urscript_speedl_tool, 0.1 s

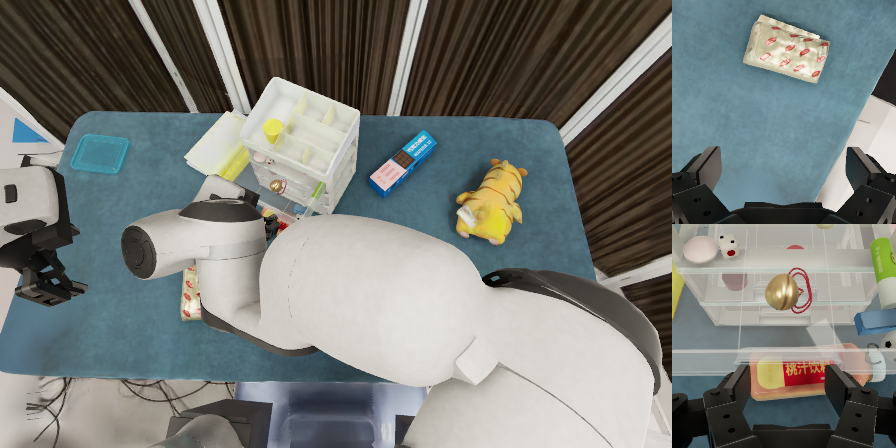R -166 703 301, 27 82 51, 89 0 -46, 54. L -387 513 146, -1 100 2, 36 2 -93, 85. Camera 850, -1 93 37, 100 1 0

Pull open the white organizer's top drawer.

speedl(in_tool([-0.019, -0.002, -0.006, 0.00, 0.00, 0.00]), a=5) # right
rq_move(96) # right
speedl(in_tool([0.000, 0.000, 0.000, 0.00, 0.00, 0.00]), a=5) # left
rq_move(0) # left
